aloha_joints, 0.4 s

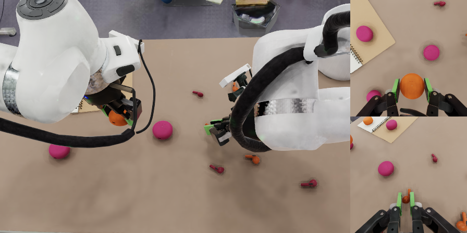R joints 39 11 6 -128 123 166 -119, 465 13 41, 38 66 -65, 75 -63 -20, 17. L joints -2 -17 -22 -145 -8 143 5, 448 213 105, 20 -7 -98, -38 -92 -1, 49. Camera -12 18 694, 61 10 -78, 7 -99 -8
[-0.037, -0.299, -0.378, -2.533, -0.144, 2.495, 0.094, 0.60, 0.679, 0.183, 0.098, -2.239, 2.151, 2.900, -2.081, 0.21]

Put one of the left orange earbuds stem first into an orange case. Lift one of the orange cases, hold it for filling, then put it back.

[-0.037, -0.299, -0.378, -2.533, -0.144, 2.495, 0.094, 0.11, 0.623, 0.142, 0.176, -2.256, 2.002, 2.942, -1.302, 0.00]
